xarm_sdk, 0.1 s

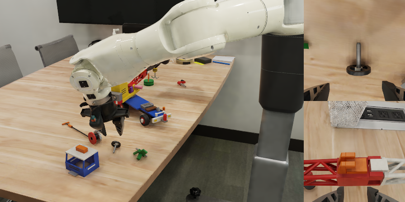R 536 -209 138, 71 -14 -69, -5 -99 15, 17. L 471 295 76, 1 -38 -92, 98 17 -6, 48. Camera 47 1043 529, 33 -86 -38, -93 -36 -1
right.set_servo_cartesian([536.2, -209.0, 137.5, 167.8, -44.7, 6.0])
right.set_gripper_position(156)
left.set_servo_cartesian([470.6, 294.7, 75.8, -176.3, 22.3, 101.0])
left.set_gripper_position(450)

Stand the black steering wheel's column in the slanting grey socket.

right.set_servo_cartesian([536.2, -209.0, 137.5, 167.8, -44.7, 6.1])
right.set_gripper_position(152)
left.set_servo_cartesian([472.7, 286.8, 56.9, -176.3, 22.3, 101.4])
left.set_gripper_position(440)
